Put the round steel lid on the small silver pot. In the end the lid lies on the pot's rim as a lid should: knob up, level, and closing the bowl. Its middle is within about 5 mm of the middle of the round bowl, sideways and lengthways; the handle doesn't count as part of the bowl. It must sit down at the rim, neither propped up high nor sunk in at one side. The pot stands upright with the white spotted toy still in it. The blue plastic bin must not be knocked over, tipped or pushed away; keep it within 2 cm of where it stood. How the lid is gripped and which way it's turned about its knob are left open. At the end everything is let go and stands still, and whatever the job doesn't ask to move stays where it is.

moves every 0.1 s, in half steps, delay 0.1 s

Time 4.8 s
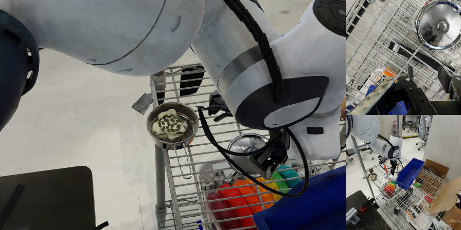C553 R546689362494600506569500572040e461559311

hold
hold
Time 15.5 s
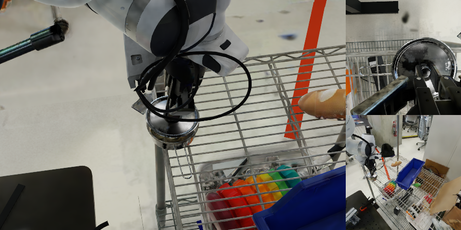C553 R505692392486599496487502599017e452556322

R503516518505496504490
R506514518505496504490
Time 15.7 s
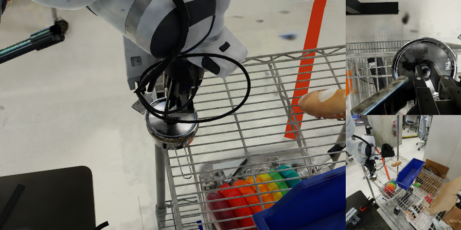C553 R504693392485599496486502599017e452556322

R506512518505496504490
R506514518505496504490
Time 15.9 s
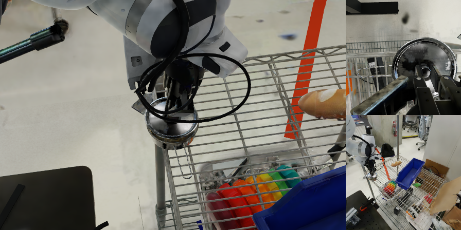C553 R504693393485599496486502599017e453556322

R503512515505496504490
R503510510
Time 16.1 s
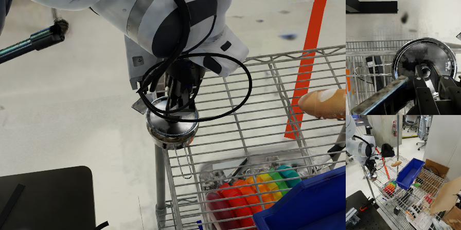C553 R505693393485599497485501599017e453557322

R501504504
R500500503
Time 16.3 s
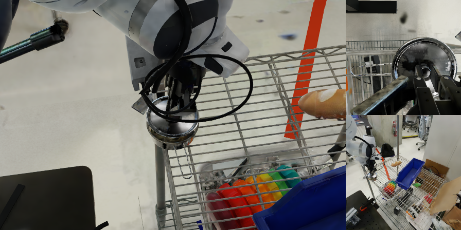C553 R505694394485599497484500599017e454558323

hold
R497496500
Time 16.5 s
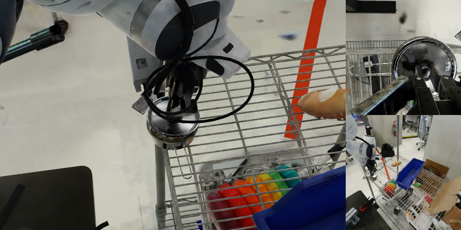C553 R505695395484599498484500599017e454559323

R497496500
R496496498
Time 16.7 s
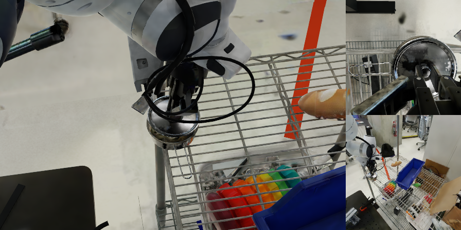C553 R505695395484599498484499599017e454559322

R496498498
R498498497
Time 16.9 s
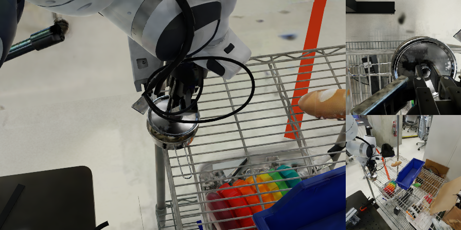C553 R505695395484599499484499599017e454559322

R498498497
R498498497
R498498497
R496502495
R495506494
R496510491
R496514491
R497514492
R498516494
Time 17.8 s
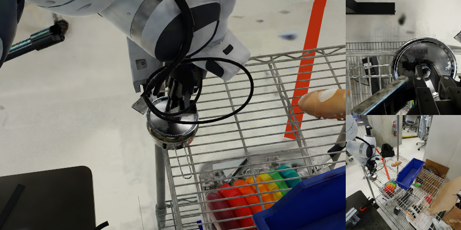C553 R505695395483599498484499599017e454559322

R501514494
R502512496
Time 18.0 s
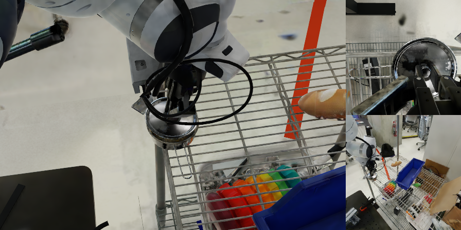C553 R504695394483599498484499599017e454559322

R503512498
R503510498
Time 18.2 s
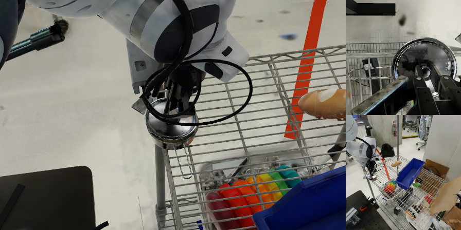C553 R504696394483599498484499599017e454559322

R503510498
R504508499
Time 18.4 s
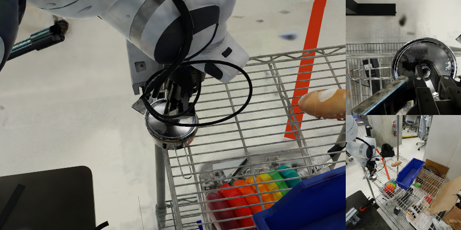C553 R504696394483599498484499599017e455559323

R503504500
hold
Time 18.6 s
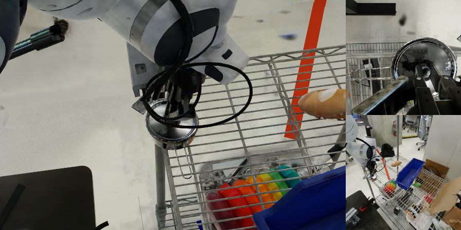C553 R504697394483599498484499599017e455560323

hold
hold
